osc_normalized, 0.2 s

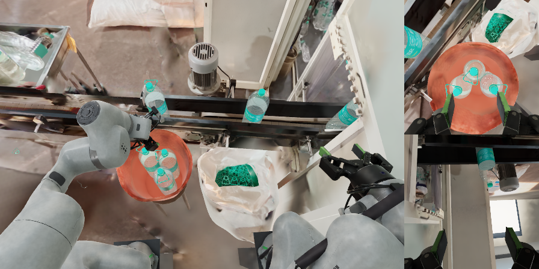R 245 -358 536, 84 3 -54, -2 100 2, 87. L 424 195 305, 23 -28 -93, -83 -55 -4, 67. Camera 24 25 1115, 45 -3 -89, -6 -100 0

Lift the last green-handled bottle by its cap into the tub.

[0.000, 0.000, 0.000, 0.000, 0.000, 0.000, -0.99, 0.250, 0.018, 0.234, -0.013, -0.021, 0.254, -0.55]
